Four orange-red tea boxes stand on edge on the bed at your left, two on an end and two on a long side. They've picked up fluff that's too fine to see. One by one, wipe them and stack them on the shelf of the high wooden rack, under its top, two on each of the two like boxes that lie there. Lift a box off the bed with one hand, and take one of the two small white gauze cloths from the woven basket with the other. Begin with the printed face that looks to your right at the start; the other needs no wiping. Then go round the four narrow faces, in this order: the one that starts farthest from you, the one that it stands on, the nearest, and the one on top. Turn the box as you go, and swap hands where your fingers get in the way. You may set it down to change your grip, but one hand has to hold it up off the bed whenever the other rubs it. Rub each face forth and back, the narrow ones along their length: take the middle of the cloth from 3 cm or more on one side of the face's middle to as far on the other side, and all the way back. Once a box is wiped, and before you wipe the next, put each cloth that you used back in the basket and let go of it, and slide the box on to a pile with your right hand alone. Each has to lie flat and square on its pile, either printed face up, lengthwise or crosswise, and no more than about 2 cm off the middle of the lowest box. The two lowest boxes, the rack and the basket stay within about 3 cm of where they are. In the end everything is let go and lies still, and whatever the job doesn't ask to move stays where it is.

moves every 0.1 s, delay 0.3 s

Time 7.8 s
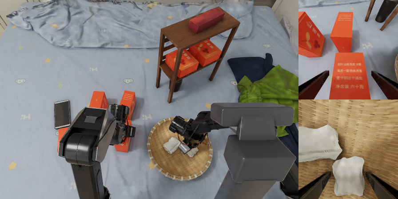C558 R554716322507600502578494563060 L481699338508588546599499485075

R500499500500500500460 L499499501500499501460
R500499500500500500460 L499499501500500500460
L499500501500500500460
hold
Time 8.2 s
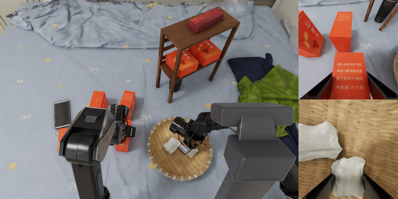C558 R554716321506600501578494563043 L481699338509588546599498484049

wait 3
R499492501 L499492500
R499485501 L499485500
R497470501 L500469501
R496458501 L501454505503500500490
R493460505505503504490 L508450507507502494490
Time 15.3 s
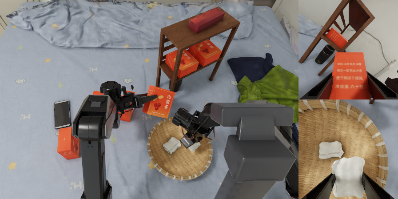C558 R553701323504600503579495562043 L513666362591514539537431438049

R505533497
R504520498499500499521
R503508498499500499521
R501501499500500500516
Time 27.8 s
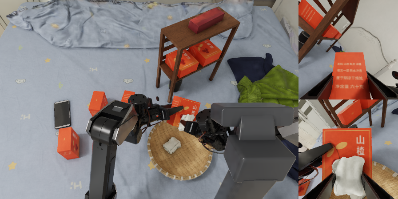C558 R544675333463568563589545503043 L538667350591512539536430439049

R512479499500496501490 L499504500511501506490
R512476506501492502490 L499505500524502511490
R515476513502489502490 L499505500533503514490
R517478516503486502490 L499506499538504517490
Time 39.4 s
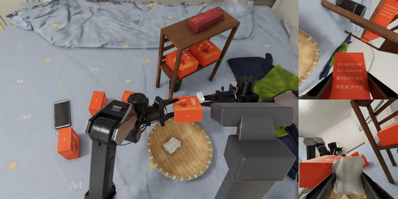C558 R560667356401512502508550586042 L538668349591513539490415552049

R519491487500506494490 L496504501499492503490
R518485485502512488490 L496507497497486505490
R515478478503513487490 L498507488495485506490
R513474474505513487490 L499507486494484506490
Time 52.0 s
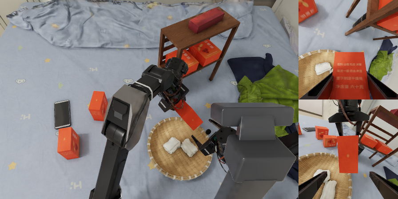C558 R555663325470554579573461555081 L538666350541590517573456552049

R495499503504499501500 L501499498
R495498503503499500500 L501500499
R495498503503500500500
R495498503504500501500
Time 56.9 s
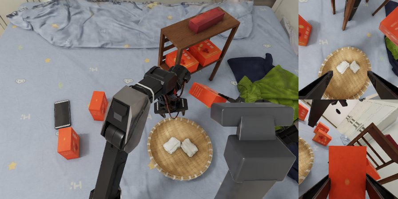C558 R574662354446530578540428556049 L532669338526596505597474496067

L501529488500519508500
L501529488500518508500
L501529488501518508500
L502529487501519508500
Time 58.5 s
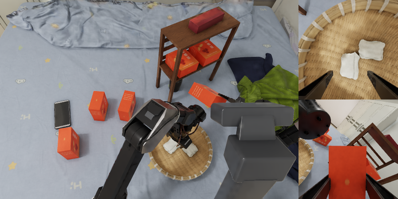C558 R574662354445530578540428556048 L536704324497600504572505431067

L497510500
L498507500
L498504500
L498502501
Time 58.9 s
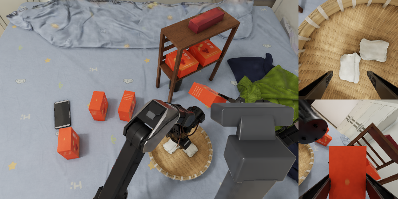C558 R574662354445530578540428556049 L536707324497600504572505431067

L498502501
L498502501
L498501500
hold
hold
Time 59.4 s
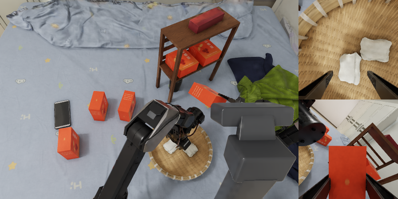C558 R574662354445530578540428556049 L536707324497600504572505431067

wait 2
L501506500500506500500
L501511499499510501500
L500510498499507501500
L500510498499503501500
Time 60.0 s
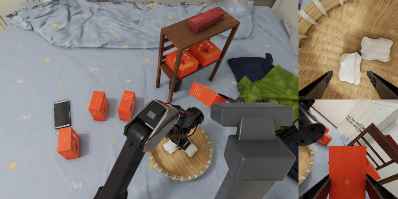C558 R574662354445530578540428556049 L536708325497600505570505428067

L500508499
L500509500500502500500
L500507499
L499506499
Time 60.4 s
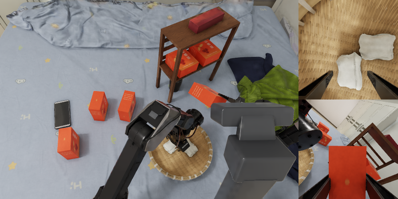C558 R574662354445530578540428556049 L536712324496600504565505424067

L500507499
L500506500
L499505499
L499503499499500500460
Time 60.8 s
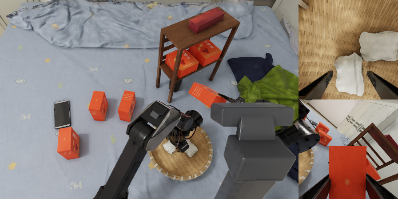C558 R574662354445530578540428556049 L536714324497600505564506423067

L500501499499500500460
L500500500500500500460
L501500500500500500460
L501500500500500500460
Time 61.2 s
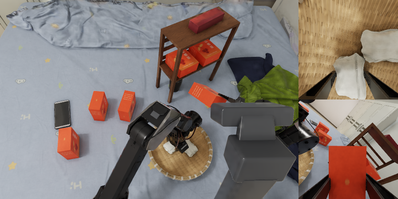C558 R574662354445530578540428556049 L535715324496600504564506423044

L501500500500500500460
hold
hold
hold
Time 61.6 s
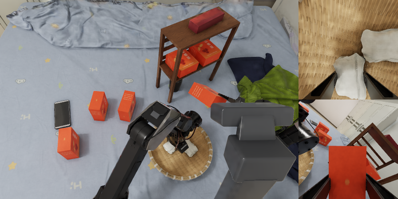C558 R574662354445530578540428556049 L535715324496600504564506423044

hold
L500492500
L500485499
L502472500
L504462501
L505467502
L501468508502500493490
L496466513502499489490
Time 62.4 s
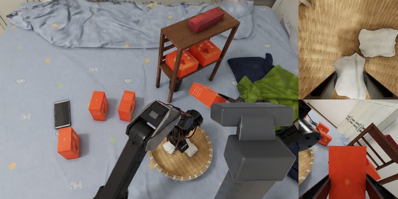C558 R574662354445530578540428556049 L535708323495600502563505423044

L494470513503498491490
L493467514504498489490
L495465511504499485490
L493467511504498487490
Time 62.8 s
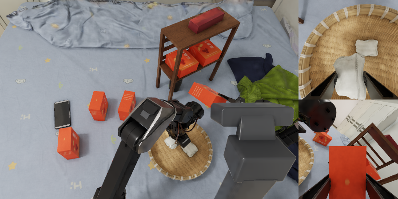C558 R574662354445530578540428556049 L534696327504600505564501423044

L493463512505498487490
L494462511505498485490
L493467509505498487490
R492500495 L493464510506498487490
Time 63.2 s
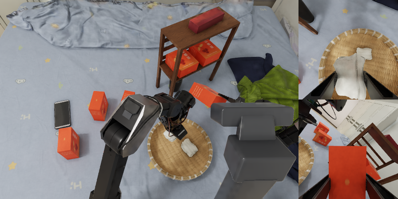C558 R574662354445530578540428556049 L534685330522597509564492423044

R484500490 L495462509506498485490
R483501489 L494468508505498487490
R480504486 L494467508506499487490
R477504484 L495464508506499484490
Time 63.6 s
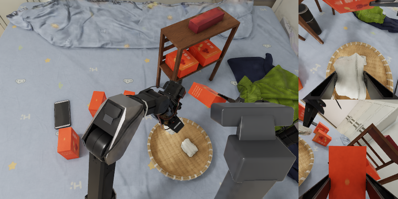C558 R571661352446529579541427555049 L533672333541590515563485424044

R479504486 L495472506505498488490
R479505486 L495473507505498489490
R479504487 L498473506505499487490
R479504487 L496479506505498489490
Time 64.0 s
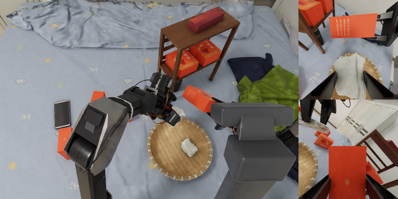C558 R564661347445529578541428556049 L531660336556580522561479424044

R483503490 L498483504504498491490
R485503492 L500487504503499492490
R486503492 L500490504502499493490
R488503493 L499492503501499495490
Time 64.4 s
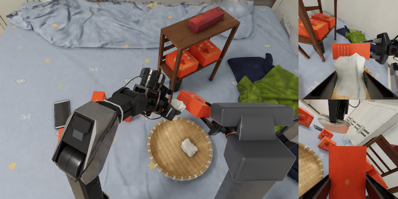C558 R559661343445530578540428556049 L531653338566570527558474423044

R493502496 L501497502
R497502499 L503501502
R499502500 L505504501
R499502500 L506506501
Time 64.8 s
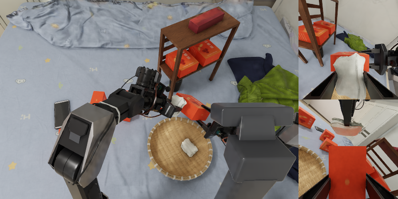C558 R554662340445530578540428556049 L532649340572563529556472422044

R499502500 L506507500
R499502500 L503505500
R499502500 L501502499
hold
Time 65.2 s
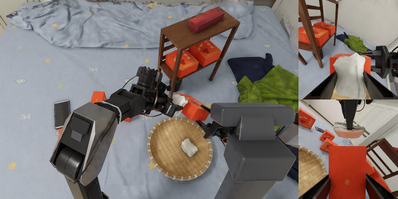C558 R554662340445530578540428556049 L534650341572562529556472422044

hold
hold
hold
L498510510
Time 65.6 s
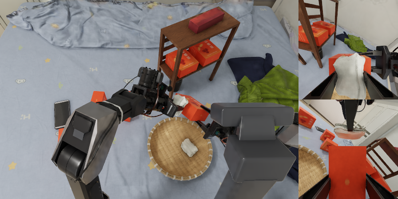C558 R554662340445530578540428556049 L534651341572563529556472422044

L496521521
L496521519
L496518518
L497513521
L499511519
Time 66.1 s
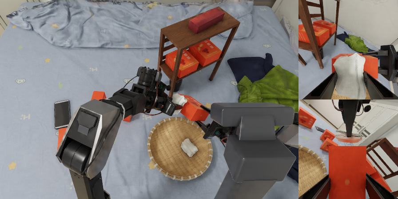C558 R554662340445530578540428556049 L533657346572563529557471423044

L502512512
L508505497
L511498487
R498498499 L517491475
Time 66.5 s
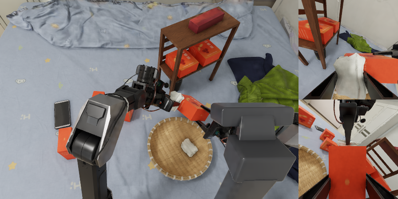C558 R554663340446531579540427556049 L533660351572563529556471423044

R498498499 L523488467
R498498499 L518490474
R498497500 L518491474500503499490
R499498500 L519491471
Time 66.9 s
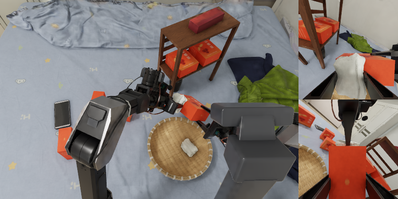C558 R555663340446531579540427556049 L537658346570564532559473424044

R500498500 L517492475499503499490
R500497501 L513495480499503499490
R500498501 L509499484
L503503494499503499490
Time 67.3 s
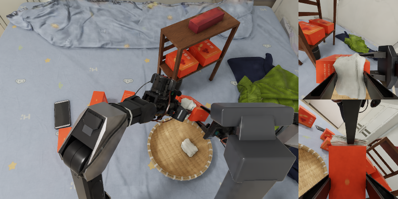C558 R554663340445531578540428556049 L543653338571563532558473423044

L496508506499503499490
L487514520
L481518530
L484517526498498503490
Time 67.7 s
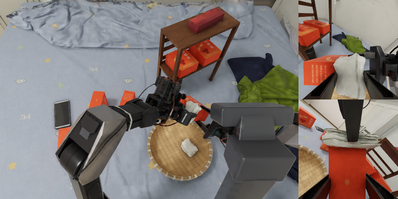C558 R554662340445530578540428556049 L545652335573561530556472422044

L484518525498498503490
L482518528
L484516525
L488515519
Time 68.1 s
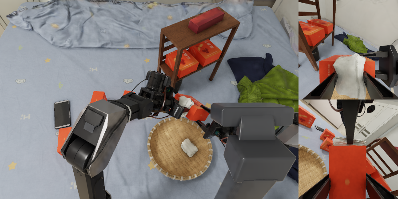C558 R554662340446531578540427556049 L539656344574561529555471421044

L490512515
L487506510
L487500503
L488491495
